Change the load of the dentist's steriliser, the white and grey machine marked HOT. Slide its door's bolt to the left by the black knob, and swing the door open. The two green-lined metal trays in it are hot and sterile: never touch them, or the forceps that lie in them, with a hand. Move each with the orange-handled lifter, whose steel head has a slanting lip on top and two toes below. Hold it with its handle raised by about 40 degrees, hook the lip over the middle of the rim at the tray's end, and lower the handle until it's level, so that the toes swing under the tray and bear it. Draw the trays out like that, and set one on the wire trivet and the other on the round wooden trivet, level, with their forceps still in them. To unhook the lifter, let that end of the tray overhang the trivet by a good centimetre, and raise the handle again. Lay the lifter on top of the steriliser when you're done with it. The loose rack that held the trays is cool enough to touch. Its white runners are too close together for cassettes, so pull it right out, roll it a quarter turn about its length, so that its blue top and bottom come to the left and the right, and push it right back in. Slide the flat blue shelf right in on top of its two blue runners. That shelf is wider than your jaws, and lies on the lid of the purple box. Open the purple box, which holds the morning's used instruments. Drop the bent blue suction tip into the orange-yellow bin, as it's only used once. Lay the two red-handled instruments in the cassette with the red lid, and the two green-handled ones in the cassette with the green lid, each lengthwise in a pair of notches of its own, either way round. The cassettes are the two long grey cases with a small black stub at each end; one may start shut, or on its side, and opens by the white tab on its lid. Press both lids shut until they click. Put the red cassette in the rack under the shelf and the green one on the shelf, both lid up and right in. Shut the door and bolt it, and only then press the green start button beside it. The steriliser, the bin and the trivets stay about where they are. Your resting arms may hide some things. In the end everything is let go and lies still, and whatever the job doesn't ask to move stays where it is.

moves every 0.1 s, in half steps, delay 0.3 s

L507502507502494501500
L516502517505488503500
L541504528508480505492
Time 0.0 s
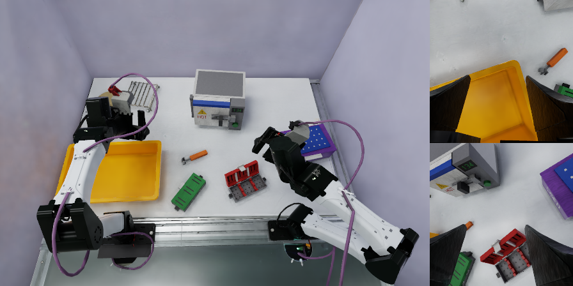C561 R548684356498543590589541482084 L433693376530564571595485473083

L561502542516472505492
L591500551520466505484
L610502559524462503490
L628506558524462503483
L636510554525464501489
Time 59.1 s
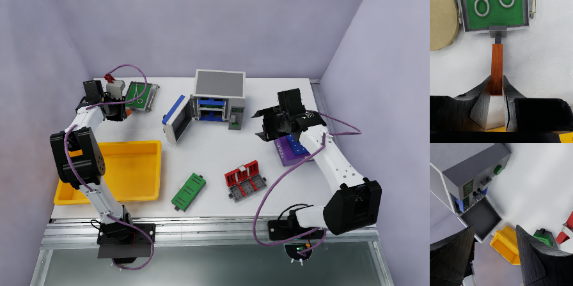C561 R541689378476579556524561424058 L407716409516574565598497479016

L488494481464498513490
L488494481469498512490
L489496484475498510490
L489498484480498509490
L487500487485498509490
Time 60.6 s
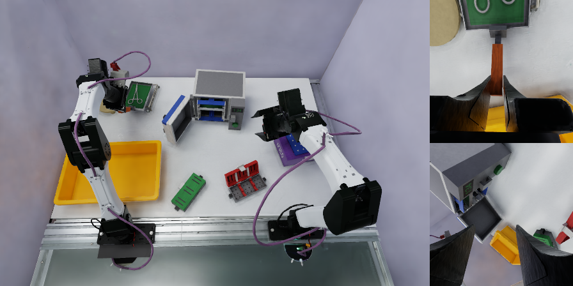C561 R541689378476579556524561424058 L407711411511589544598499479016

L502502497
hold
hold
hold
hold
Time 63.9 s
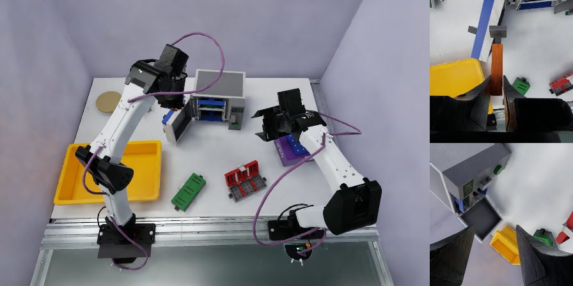C561 R541689378476579556524561424058 L473669382507584554599500486016

L569562540510486495490
L545562549507490500490
L524552564506492499490
L511548570504492500490
L501538571506492501490
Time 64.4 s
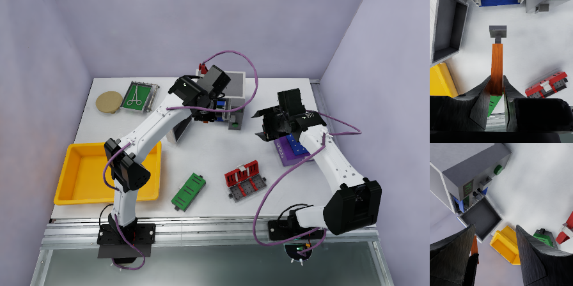C561 R541689378476579556524561424058 L496681379508584554599498488016

L492528570506492501490
L494510562508494498490
L497498554509494496490
L499488544510496495490
L499488535509496496490
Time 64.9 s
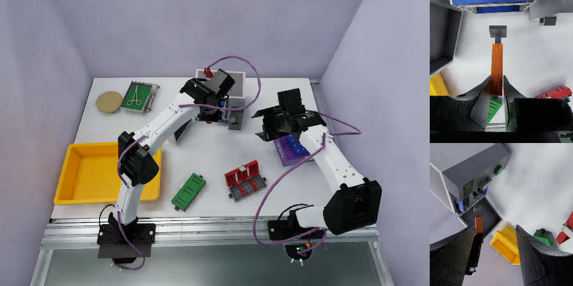C561 R541689378476579556524561424058 L498692386504586551600501491016

L498490529508498498490
L498492529508498498490
L499492528508498498490
L499492528508498498490
L499494525507498497490
L497494520506498499490
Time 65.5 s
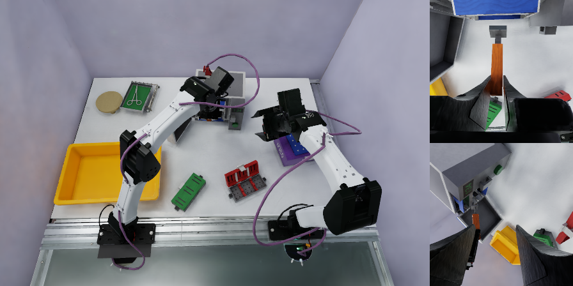C561 R541689378476579556524561424058 L498692389504585553600500491016

L495496511
L500498504
hold
hold
hold
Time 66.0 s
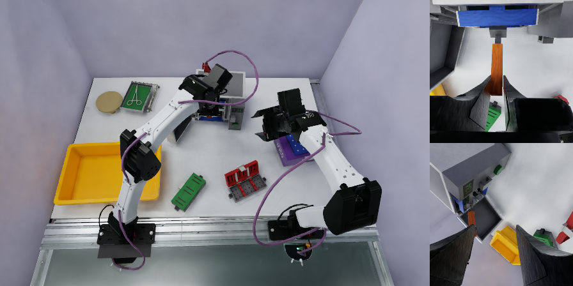C561 R541689378476579556524561424058 L498692393505583555600499492016

L501500503501500498490
L505500508
L504502509502500497490
L501504510
L499506506
L496506502
L496508500
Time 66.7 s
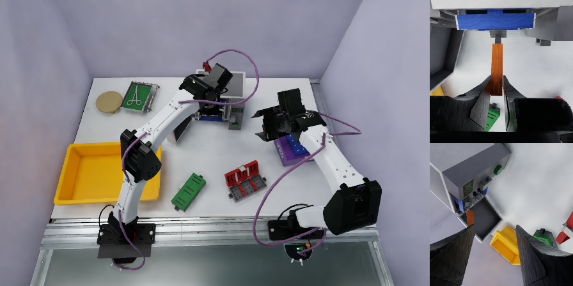C561 R541689378476579556524561424058 L499691394506582556600498492016

L496508500
L496508500
L496508500
L495508497
L496508495
L496508495
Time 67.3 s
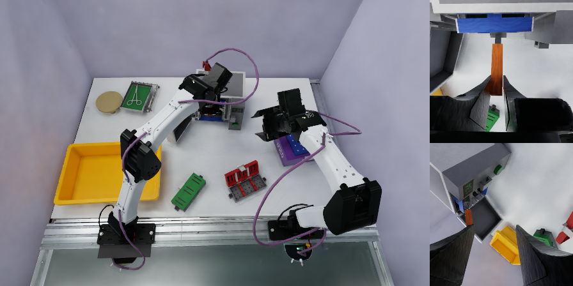C561 R541689378476579556524561424058 L499691395507582557600497492016

L496508495
L496506495
L496506495
L496506495
L496506495
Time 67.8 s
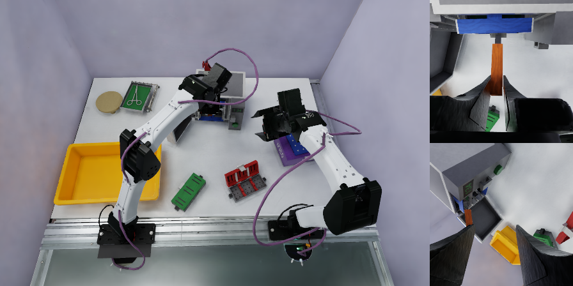C561 R541689378476579556524561424058 L499691395507582558600497492016

L496506495
L498506496
L498506496
L498506496
L498506496
L498506496
L498506496
L498506496
L498506496
L498506496
L506496501
L512492503
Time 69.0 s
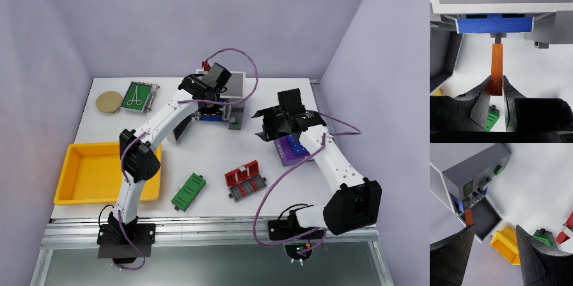C561 R541689378476579556524561424058 L498692394507582556600497492016

L511492502
L510492504
L510492504
L510492504
L510492504
L510492504
L508492503
L507492504
L504492505
L502492504
L502494504
L501494503
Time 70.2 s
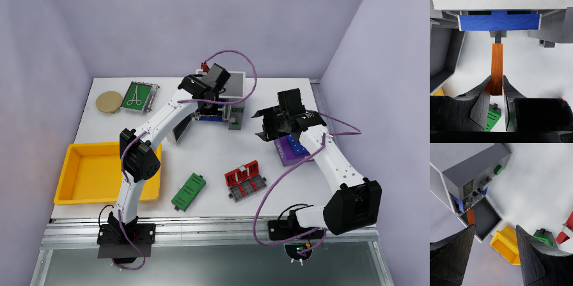C561 R541689378476579556524561424058 L497693394506583555600498493016

L501494503
L501494503
L500494500
L500496500
hold
hold
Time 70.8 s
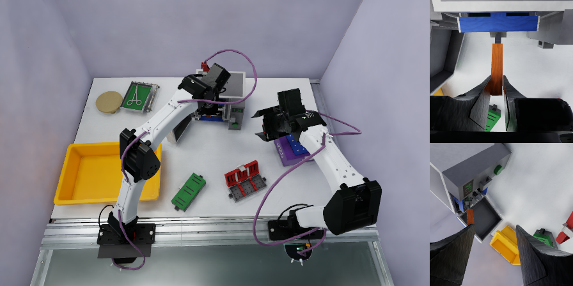C561 R541689378476579556524561424058 L497692395506583556600497493016

L500504500
L500510500499500502490
L502514501496500502490
L502520501
L502526501495500504490
L500522500495500504490
L498516499
L498512499
L498506499
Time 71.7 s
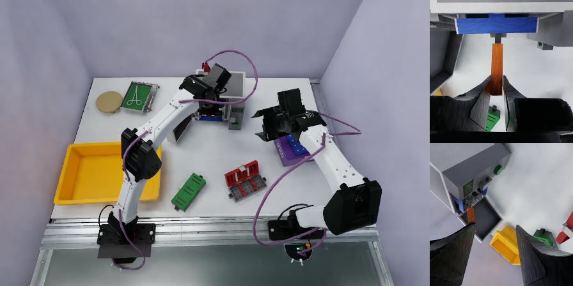C561 R541689378476579556524561424058 L498694395506583555600498493016

L498504499
L498504499
L498504496
L498504496
L497504498
L497502498
L498502496
L498502496
L498502496
L497502498
L500502500503498499490
L502500501507496500490
L504500500513496498490
L504500500518494497490
L504500500525496494490
L506500501529496492490
